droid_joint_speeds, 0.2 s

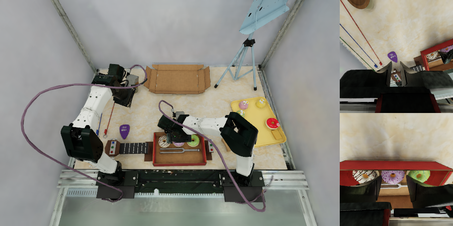R joints 61 107 71 -45 20 57, 196 -6 36, 34 -2 -94, 3 -100 3, 74. L joints -8 90 86 -65 6 15, 330 256 189, 34 -15 -93, -42 -91 0, 24. Camera -162 0 960, 50 4 -87, 1 -100 -4

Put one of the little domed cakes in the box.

[-0.10, -0.26, 0.49, -0.69, -0.01, -0.08, 0.17, 0.00, 0.00, 0.00, 0.00, 0.00, 0.00, 0.73]
